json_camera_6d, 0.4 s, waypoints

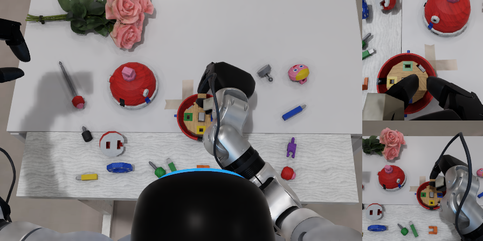R 43 -48 826, -45 28 85, 6 -94 34, 9, tips -7 70 124, -11 86 121, -48 36 55. L -243 -84 622, 65 30 70, 35 -94 7, 12, tips 16 76 122, 16 93 127, 51 47 52. Camera 845, -6 -35 -93
{"right": {"position": [0.043, -0.048, 0.826], "rotation": [-0.891, -0.199, -0.407, 0.055, -0.939, 0.339], "gripper": 0.009, "thumb": [-0.007, 0.070, 0.124], "index": [-0.011, 0.086, 0.121], "middle": [-0.048, 0.036, 0.055]}, "left": {"position": [-0.243, -0.084, 0.622], "rotation": [-0.672, -0.196, 0.714, 0.348, -0.935, 0.070], "gripper": 0.012, "thumb": [0.016, 0.076, 0.122], "index": [0.016, 0.093, 0.127], "middle": [0.051, 0.047, 0.052]}}

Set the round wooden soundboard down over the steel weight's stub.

{"right": {"position": [0.043, -0.044, 0.835], "rotation": [-0.886, -0.209, -0.414, 0.059, -0.936, 0.347], "gripper": 0.000, "thumb": [-0.007, 0.070, 0.124], "index": [-0.011, 0.086, 0.122], "middle": [-0.048, 0.036, 0.055]}, "left": {"position": [-0.243, -0.084, 0.622], "rotation": [-0.673, -0.195, 0.714, 0.347, -0.935, 0.071], "gripper": 0.015, "thumb": [0.016, 0.076, 0.121], "index": [0.016, 0.093, 0.126], "middle": [0.051, 0.047, 0.052]}}
